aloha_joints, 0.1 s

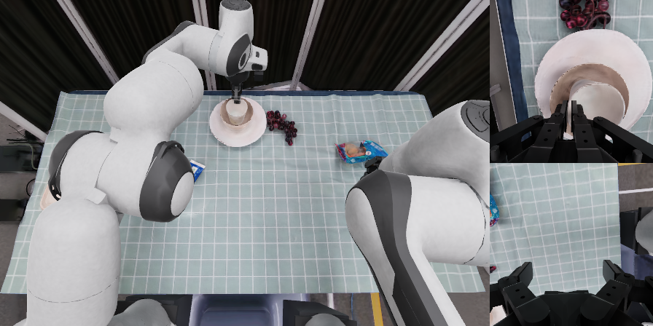R joints 0 -41 0 -154 -1 111 46, 319 -258 304, -3 0 -100, -100 3 3, 85. L joints -11 52 -6 -68 4 114 27, 706 51 93, -11 0 -99, -99 -2 11, 5. Camera 170 -6 873, 36 2 -93, 7 -100 1
[-0.191, 0.904, -0.112, -1.190, 0.065, 1.987, 0.466, 0.06, -0.009, -0.722, -0.008, -2.694, -0.013, 1.944, 0.804, 1.00]

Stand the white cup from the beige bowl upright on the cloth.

[-0.188, 0.878, -0.116, -1.183, 0.060, 1.952, 0.474, 0.00, -0.008, -0.722, -0.008, -2.694, -0.013, 1.944, 0.804, 1.00]
